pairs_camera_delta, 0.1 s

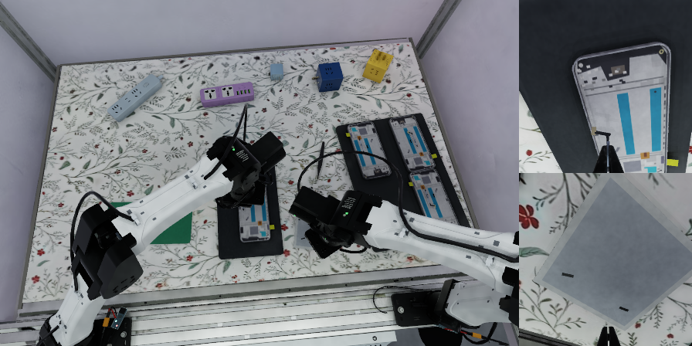R 153 156 736, 0 35 94, 85 -50 19, 2. L -38 65 766, 1 35 94, 100 8 -4, 2. Camera 790, 0 -36 -93

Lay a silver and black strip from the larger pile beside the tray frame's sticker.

R: position x=+16 y=+9 z=-8 rotation rx=-0.4 ry=+10.0 rz=+24.8 grip=-1 | L: position x=+37 y=+3 z=+5 rotation rx=-1.0 ry=-4.2 rz=-9.0 grip=-2
